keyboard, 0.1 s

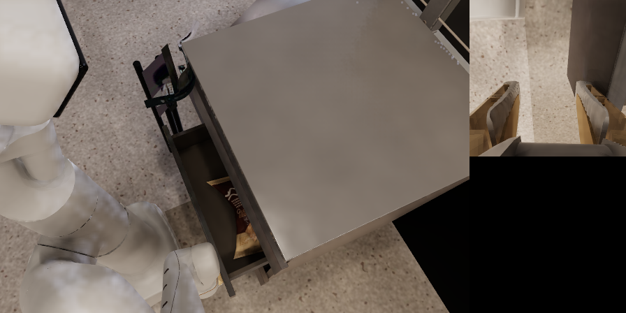R -83 1061 60, 6 100 -7, 92 -3 40, 64. Camera 684, 0 91 41, 100 0 0

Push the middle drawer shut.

> d2 f1 w1
